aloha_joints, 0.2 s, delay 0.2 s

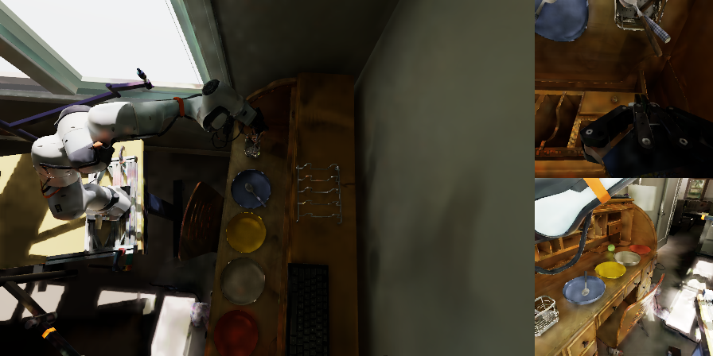R joints 16 32 0 -88 -26 148 43, 795 199 279, 53 -10 -84, 18 98 -1, 2. Camera 739 -320 1270, 3 28 -96, 99 -13 0
[0.288, 0.559, -0.007, -1.538, -0.446, 2.586, 0.758, 0.03]

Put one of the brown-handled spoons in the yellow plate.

[-0.009, 0.578, 0.283, -1.606, -0.194, 2.713, 0.238, 0.31]
